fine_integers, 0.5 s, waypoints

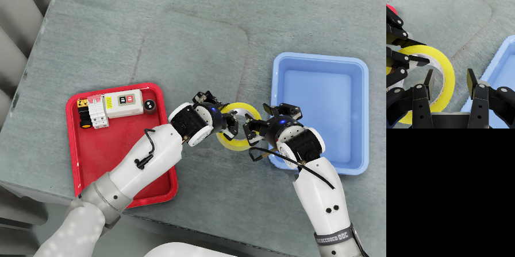R 477 -60 143, 49 46 -74, 69 -73 0, 47. L 475 7 119, 50 -36 -79, 58 81 0, 24. Camera 118 9 1237, 25 6 -97, 24 -97 0
47729,-6049,14340,-25168,-10030,-9713,4747,47507,687,11864,7629,23740,-2685,2371

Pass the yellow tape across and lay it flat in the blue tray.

47703,-5963,11591,-25152,-10044,-9669,4613,47499,686,11836,7629,23740,-2685,0
